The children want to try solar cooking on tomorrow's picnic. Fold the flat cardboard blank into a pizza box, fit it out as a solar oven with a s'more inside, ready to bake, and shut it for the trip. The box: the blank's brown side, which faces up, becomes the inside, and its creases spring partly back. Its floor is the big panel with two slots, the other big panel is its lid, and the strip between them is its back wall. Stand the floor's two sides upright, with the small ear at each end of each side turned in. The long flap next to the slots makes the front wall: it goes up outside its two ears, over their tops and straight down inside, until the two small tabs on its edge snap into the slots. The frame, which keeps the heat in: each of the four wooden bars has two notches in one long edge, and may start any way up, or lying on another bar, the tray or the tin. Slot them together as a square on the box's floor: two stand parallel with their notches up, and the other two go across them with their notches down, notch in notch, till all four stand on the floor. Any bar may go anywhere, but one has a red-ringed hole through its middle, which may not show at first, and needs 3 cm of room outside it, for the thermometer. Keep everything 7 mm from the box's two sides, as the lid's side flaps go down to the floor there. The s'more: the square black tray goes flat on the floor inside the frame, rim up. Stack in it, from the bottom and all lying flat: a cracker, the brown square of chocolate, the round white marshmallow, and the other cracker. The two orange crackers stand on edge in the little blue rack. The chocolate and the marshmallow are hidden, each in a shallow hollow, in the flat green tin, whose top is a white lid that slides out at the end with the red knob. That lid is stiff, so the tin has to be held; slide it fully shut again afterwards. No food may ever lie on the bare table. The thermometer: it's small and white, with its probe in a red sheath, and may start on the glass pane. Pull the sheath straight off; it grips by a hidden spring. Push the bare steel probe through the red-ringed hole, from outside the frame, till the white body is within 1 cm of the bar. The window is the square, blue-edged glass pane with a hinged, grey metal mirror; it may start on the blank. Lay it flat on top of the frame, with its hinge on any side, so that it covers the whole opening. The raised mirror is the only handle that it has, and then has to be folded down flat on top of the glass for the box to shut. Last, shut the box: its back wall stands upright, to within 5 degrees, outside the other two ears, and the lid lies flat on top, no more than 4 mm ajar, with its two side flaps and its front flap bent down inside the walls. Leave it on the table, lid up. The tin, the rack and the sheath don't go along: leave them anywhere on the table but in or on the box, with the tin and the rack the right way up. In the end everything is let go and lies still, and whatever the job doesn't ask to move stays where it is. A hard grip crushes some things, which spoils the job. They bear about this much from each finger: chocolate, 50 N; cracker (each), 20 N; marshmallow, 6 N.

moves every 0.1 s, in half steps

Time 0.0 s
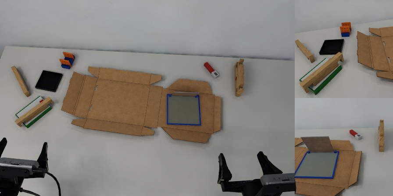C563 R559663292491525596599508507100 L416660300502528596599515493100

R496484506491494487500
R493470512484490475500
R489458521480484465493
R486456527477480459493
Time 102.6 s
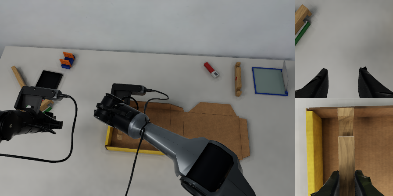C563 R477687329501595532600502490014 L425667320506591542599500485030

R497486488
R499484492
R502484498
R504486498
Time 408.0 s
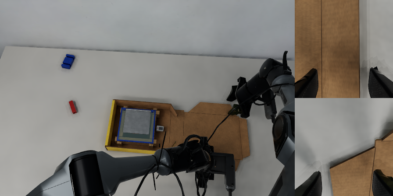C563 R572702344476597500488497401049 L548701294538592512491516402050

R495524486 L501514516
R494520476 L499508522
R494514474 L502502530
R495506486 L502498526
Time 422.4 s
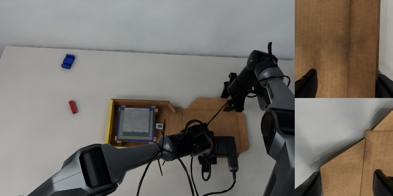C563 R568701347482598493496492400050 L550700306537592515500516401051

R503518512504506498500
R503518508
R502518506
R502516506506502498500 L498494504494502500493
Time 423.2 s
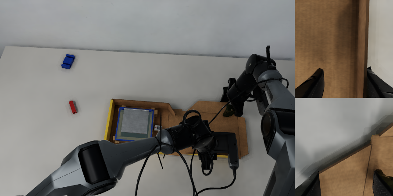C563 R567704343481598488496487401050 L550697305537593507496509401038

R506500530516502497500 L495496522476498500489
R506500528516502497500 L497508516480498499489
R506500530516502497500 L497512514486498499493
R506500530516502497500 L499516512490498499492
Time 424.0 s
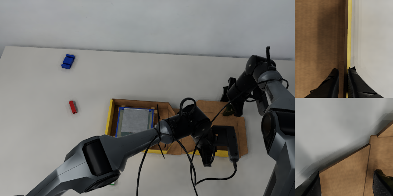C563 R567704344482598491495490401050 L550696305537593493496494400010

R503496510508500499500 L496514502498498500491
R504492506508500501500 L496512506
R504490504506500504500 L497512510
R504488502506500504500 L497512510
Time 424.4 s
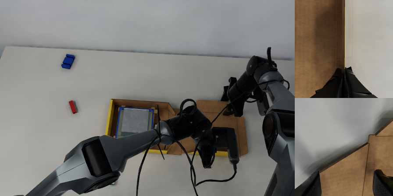C563 R567703344482598494495493400050 L550697304537593492495494400003

R506488500506500506500 L497512510
R512482493509502507500 L497512510
R515480491511502511500 L497512510
R515480487509500507495 L497510510
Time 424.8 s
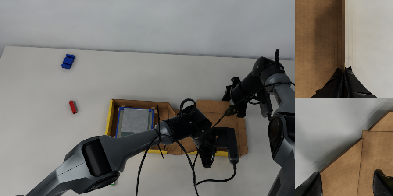C563 R568700343477597498495497400049 L550697304537593492494494400003

R513484487508500503495 L497510510
R511488487508500499488 L497510510
R509494487508500499490 L497510508
R509498487508500499485 L497510508
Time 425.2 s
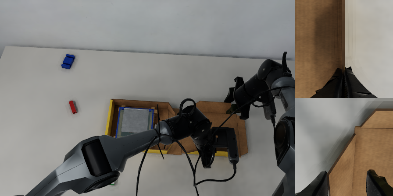C563 R568697341476597503495502400034 L550697304537592492494494400003

R509502485508500499489 L497510508
R508508493506500498490 L497510508
R508510503506502498494 L497510508
R509512511508502497492 L497508508
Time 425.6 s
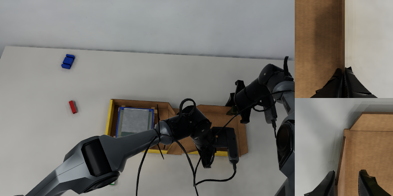C563 R568698339476597504495503400021 L550697304538592492495494400003

R507512516508502499494 L497508508
R507510522506500500490 L496508506
R508506526506500500492 L496508504
R510506525 L496508504
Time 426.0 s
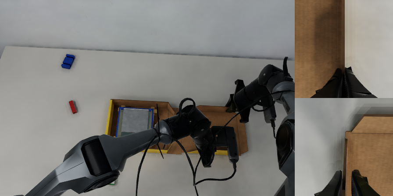C563 R568698340476597506495505400009 L550697304538592493495494400003

R507506522504500498491 L496508502
R507504518502502498491 L496508500
R507504514 L496508498
R507504512 L496508496
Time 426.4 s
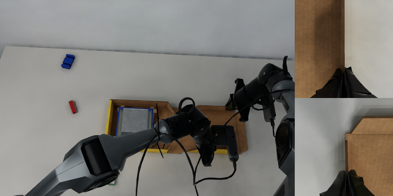C563 R568698341475597506494505400003 L550697305539592493496494400003

R507504512 L496506496
R507504512 L498506496
R507504512 L498506496
R507504512 L498506496
R507504510 L498506496
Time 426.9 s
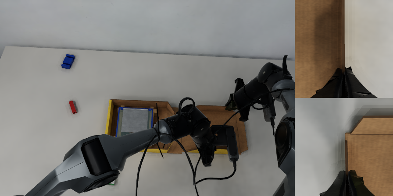C563 R568698342475597505494504400003 L550697305539592493496494400003

R505504508 L498506496
R505504508 L498506496
R504502506 L498506496
R504502506 L498506496
R504502506504500500518 L498506496
R504502506504500500518 L498504496
R502502504502500500512 L498506496
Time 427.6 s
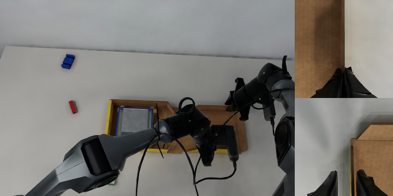C563 R569699343476597507495506400019 L550697305539592493497494400003

R498496496 L498506496
R496494494 L498504496
R496494494 L498504496
R496496494 L498504496
R496468494 L498504496
R498440494 L498504496
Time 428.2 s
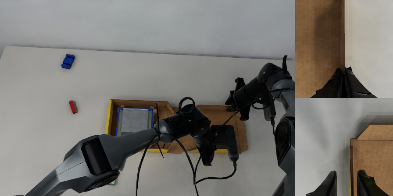C563 R569698343476597507495505400019 L550697305539592493497494400003

R506422494504494500500 L498504496
R514416493508488499500 L498504496
R525442488514476501495 L498504496
R535464486518464501495 L498504496
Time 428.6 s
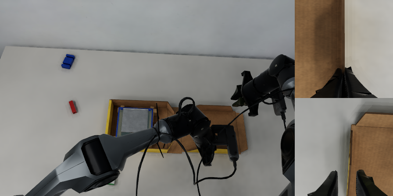C563 R572687342475596509502510401017 L550697305539592493497494400003

R539480483522458501494 L498504496
R537486480524458502500 L498504496
R535488480526458500500 L498504496
R535486484528458498500 L498504496
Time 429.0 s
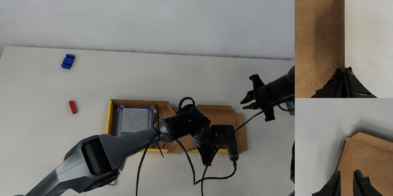C563 R578685338470594513525521406012 L550697305539592493497494400003

R535486486530460496495 L498504496
R535486488532460496495 L498504496
R531488486532460494500 L492492497499500486499
R529490484532460494500 L488480497498500470499
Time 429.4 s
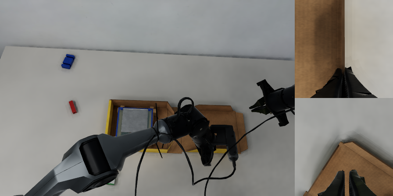C563 R584684335466592521545535418005 L550696305542590494497495400003

R521492481532460494500 L482470499499502458499
R517494479532460496500 L480468499499502454499
R508496475532460496495 L476468498499502454499
R502498476532462498495 L474468498499502454499
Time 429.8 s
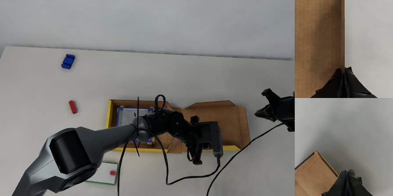C563 R586684330461588527562547437000 L547690306564576492495494400003

R496500474532462498500 L482478497500502468499
R492500474532462498500 L490488497501502484499
R490500477534464498500 L496494494502500494499
R489500479534466498500 L498498494
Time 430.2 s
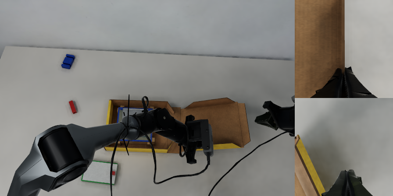C563 R585684325454583532572556460000 L545688306572569491494493400003

R493498486526476496500 L498498496
R493496488526480496500 L498498494
R493494488524482496500 L498498496
R493496488526482496500 L498498496
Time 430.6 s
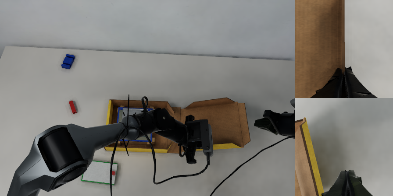C563 R584685322450579537577560476000 L545688306572569491494493400003

R495496492518488497500 L498498494
R493496492520488495500 L498500494
R493494490522486495500 L498500496
R491496487526482494500 L498500496
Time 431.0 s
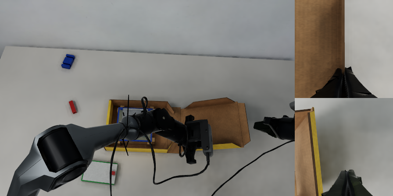C563 R583684321449575541579560489000 L545688306572569491494493400003

R495496492520488495500 L498500496
R496494498512494497500 L498498496
R496494500506498500500 L498500496
R496494500 L498500496
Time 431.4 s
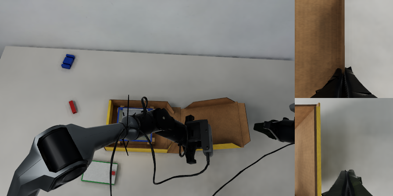C563 R583684320448574543581559496000 L545688306572569491494493400003

R496496500 L498498496
R496496500 L498498496
R498496500 L498500496
L498500496
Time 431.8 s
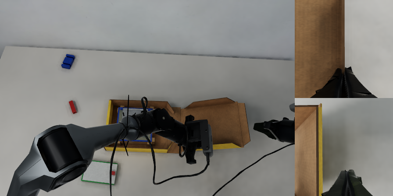C563 R583684320448573544581559496000 L545688306572569491494493400003

L498500496
L498500496
L498500496
R490500499 L498500496
R482500499 L498500496
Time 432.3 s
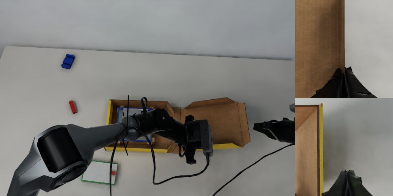C563 R582684320448573545580560496000 L545688306572569492494494400003

R476502502 L498500496
R474502504 L498500496
R476504506 L498500496
R478504507 L498500496
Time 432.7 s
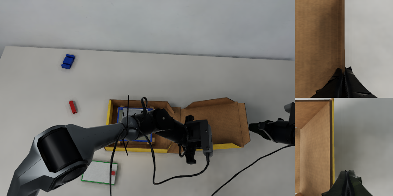C563 R579684319447572544580560497000 L545688306572569492494494400003

R478502505 L498500496
R480500505 L498500496
R480498505 L498500496
R478496505 L500500496
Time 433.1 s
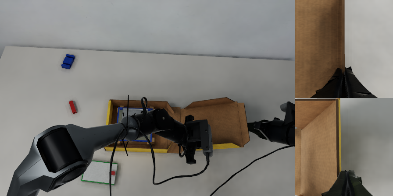C563 R576683320449573545581559497000 L545688306572569492495494400003

R474498504 L500500496
R472500502 L500500496
R470502502 L500500494
R466500502 L500500496
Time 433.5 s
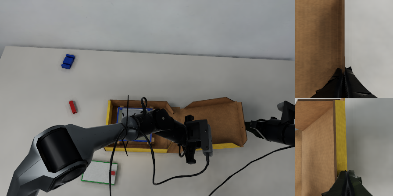C563 R574683321451574546582558496000 L545688306572569492495494400003

R470500500 L500500494
R476500498498496504500 L502498494
R480500497498496504500 L502498494
R480500497496496504500 L502498496
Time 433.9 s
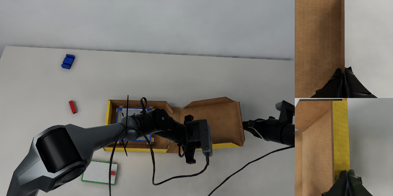C563 R573683321451574546582557495000 L544688306572569493495494400003

R496504496496496504500 L502498496
R514508497498496504500 L500500496
R528516498498496506500
R538524501499494508500
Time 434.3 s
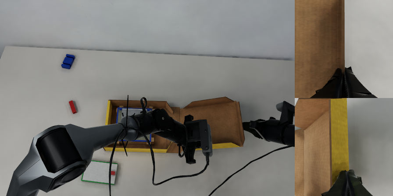C563 R574684320448572545580560496000 L544688306572569493495494400003

R535542512499496514500
R523552517499498520500
R513548517501498520500
R501538518501500516500
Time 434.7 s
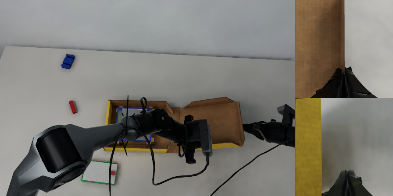C563 R576691322440567544573568497000 L544688306572569493495494400003

R493528516503500512500
R491524515503500510500
R487516509500500506500
R484510505
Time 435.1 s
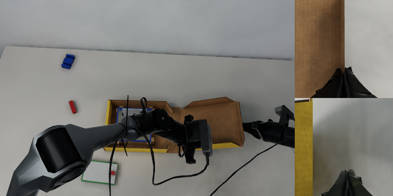C563 R575694324437563545570572497000 L544688306572569493495494400003

R482508501
R482508501
R484508501
R488508503
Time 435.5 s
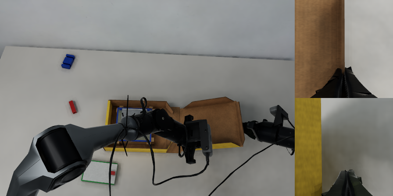C563 R571694324435562544568574497000 L544688306572569493495494400003

R498506502
R504506502
R506506502
R506506502
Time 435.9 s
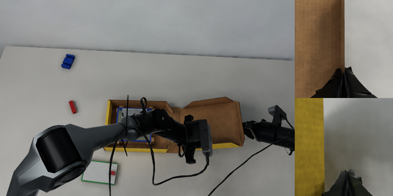C563 R570694324435562544568573497000 L544688306572569493495494400003

R506506502
R506504502
R504502502
hold
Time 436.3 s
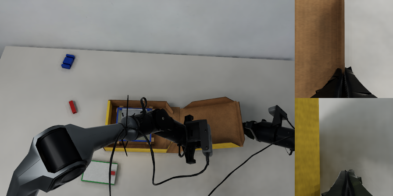C563 R571695324436563544569572496000 L544688306572569493495494400003

hold
hold
L500500500500500500521
L500500500500500500521
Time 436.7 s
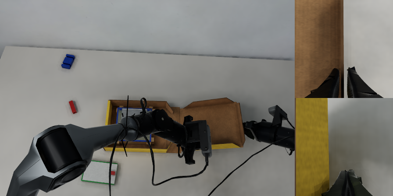C563 R571695324436563544569572496000 L543690306571570492495494400015

L490470501500500500513
L486426507
L469414522502494496500
L454416533500490498500
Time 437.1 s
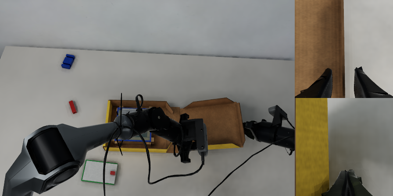C563 R571695324436563544569572496000 L540686306569572493495495400022

L454434533498488498500
R490478499502500498500 L446452538498486500500
R478454499504502496500 L443462542498484502500
R468440498504504496500 L437466546498484502500
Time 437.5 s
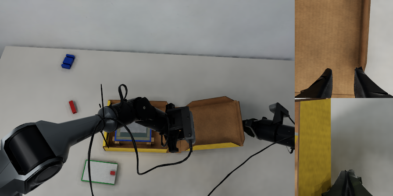C563 R569690325438564547571570498000 L528681314567574499503495400022

R472458494 L458468531500488500500
R471460492498504498500 L454468531500486500500
R467456492498506498500 L448468531500484502500
R461446493500506496500 L436468538500482502500
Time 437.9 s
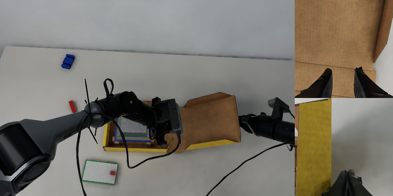C563 R565681325441564549573568499000 L519681320564577504511496401022

R472462494 L454470531500486500500
R468466494500506496500 L452472529498486500500
R460464495499506492500 L444472528498484502500
R451458493501508490500 L432472529498482502500
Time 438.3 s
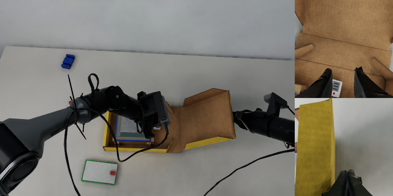C563 R560674325444565551576565499000 L510680324561579508518496402022

R466472494500506494500 L451472523500486500500
R464476494499506492500 L449474519500486500500
R456472497499506490500 L441474520500484502500
R448464497501508488500 L427474521498482504500
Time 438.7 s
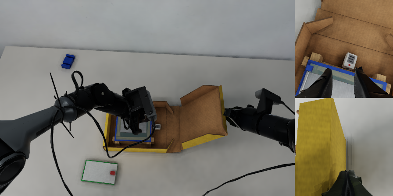C563 R551667325450568554580560499000 L497680329557581513527496404022

R466476498500508494500 L449474517500486502500
R464478500500508494500 L447476514500486502500
R454476503501506492500 L439478512500482502500
R444468506501506490500 L427478513498480504500
